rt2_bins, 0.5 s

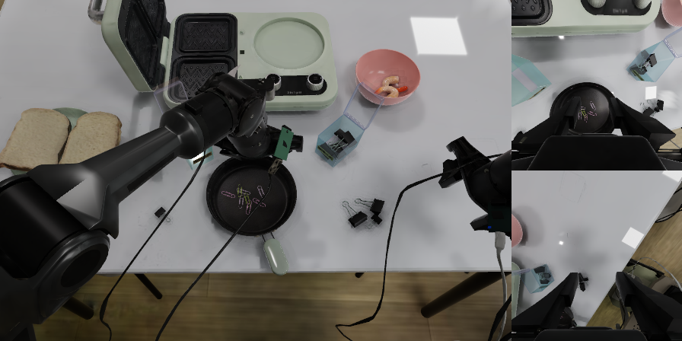R 258 -309 123, 17 -1 -99, -89 -43 -15, 58. L 364 0 86, 22 -17 -96, -15 -98 14, 44. Camera 17 10 680, 47 0 -88, -1 -100 0

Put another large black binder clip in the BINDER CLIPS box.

0 137 151 112 144 141 77 81 111 169 123 134 146 178 117
